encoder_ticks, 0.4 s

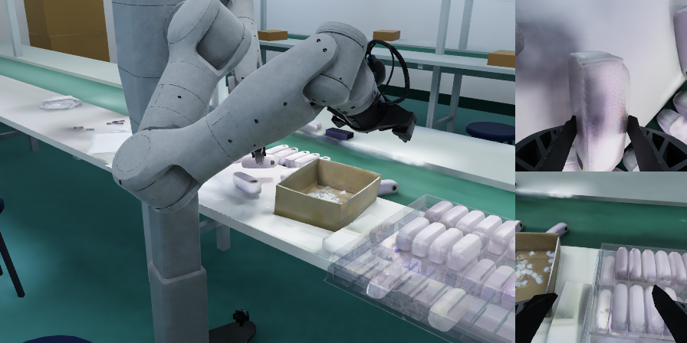R joints -132 -63 168 -130 15 48 83, 252 -403 287, 74 30 -60, 38 -92 1, 82. L joints -16 -76 50 -125 27 1 -69, 294 132 64, 32 32 -89, 38 82 43, 43. Camera -390 -1051 557, 46 81 -36, 87 -50 0
548,1330,3957,574,2220,2598,2988,82,1871,1185,2616,623,2355,2057,1260,43

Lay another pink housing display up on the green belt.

548,1330,3957,574,2220,2598,2988,82,1719,1566,2735,666,2459,1832,1595,28
